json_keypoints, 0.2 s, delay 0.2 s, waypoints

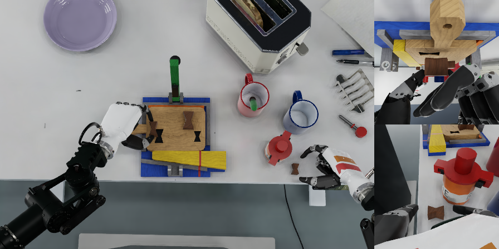R 342 -315 52, 6 84 -54, 100 -7 0, 46, tips -51 100 197, -57 164 213, -54 106 159, -75 108 152, -95 111 146. L 426 58 68, 4 -81 -59, 100 5 1, 33, tips 34 109 189, 38 175 197, 42 129 142, 58 138 132, 77 145 123. Camera 166 -37 1260, 22 1 -97, 3 -100 0
{"right": {"points": [334.5, -415.8, 116.9, 309.1, -312.5, 52.4, 374.5, -317.2, 52.5], "thumb": [-51.5, 99.8, 197.4], "index": [-57.2, 163.7, 213.0], "middle": [-54.5, 106.2, 158.5], "ring": [-75.0, 107.6, 151.6], "little": [-95.5, 111.2, 145.7]}, "left": {"points": [420.7, 154.7, 138.7, 452.7, 59.0, 68.5, 399.5, 56.3, 68.2], "thumb": [34.1, 108.6, 188.5], "index": [38.4, 175.0, 196.7], "middle": [42.2, 128.8, 141.8], "ring": [57.6, 137.9, 132.1], "little": [77.0, 145.4, 122.8]}}

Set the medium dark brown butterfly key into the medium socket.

{"right": {"points": [334.6, -415.5, 117.4, 310.8, -312.4, 52.9, 372.9, -316.8, 53.0], "thumb": [-51.5, 99.6, 197.4], "index": [-57.2, 163.9, 213.0]}, "left": {"points": [413.9, 144.1, 134.1, 426.3, 46.6, 64.7, 406.3, 46.1, 64.7], "thumb": [34.1, 108.5, 188.5], "ring": [57.6, 137.9, 132.0]}}
